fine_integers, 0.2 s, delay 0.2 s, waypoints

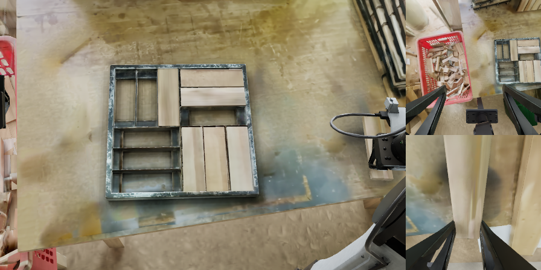R 269 -451 52, 3 0 -100, -4 -100 -1, 43. L 271 275 321, 47 1 -88, 0 -100 -1, 98. Camera -2 4 852, 38 -9 -92, -3 -100 8
26912,-45065,5182,-31357,649,-540,4349,27081,27533,32127,-30327,29,-7638,9820

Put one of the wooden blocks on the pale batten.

26700,-44950,3687,-31288,626,-488,0,27077,27528,32132,-30330,28,-7638,9820
